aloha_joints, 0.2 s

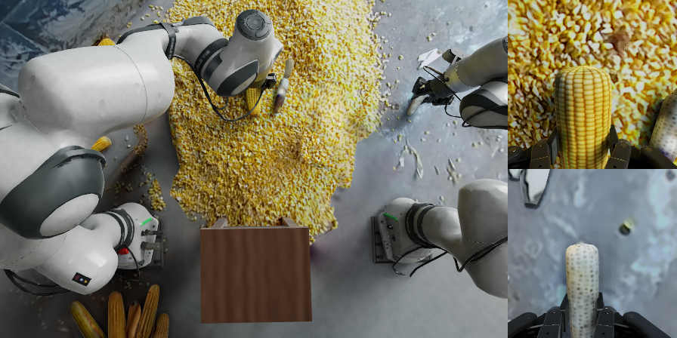R joints -84 39 63 -143 -65 142 67, 425 -557 19, -1 1 -100, -56 -83 0, 31. L joints -33 26 -12 -114 7 138 -53, 435 47 100, 0 0 -100, 6 -100 0, 55. Camera 127 61 930, 6 -2 -100, -2 -100 1
[-0.576, 0.446, -0.206, -1.985, 0.123, 2.412, -0.932, 0.62, -1.462, 0.684, 1.102, -2.490, -1.141, 2.476, 1.168, 0.35]

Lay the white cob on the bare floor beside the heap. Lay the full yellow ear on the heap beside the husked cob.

[-0.576, 0.446, -0.206, -1.985, 0.123, 2.412, -0.932, 0.85, -1.462, 0.684, 1.102, -2.491, -1.142, 2.476, 1.168, 0.58]
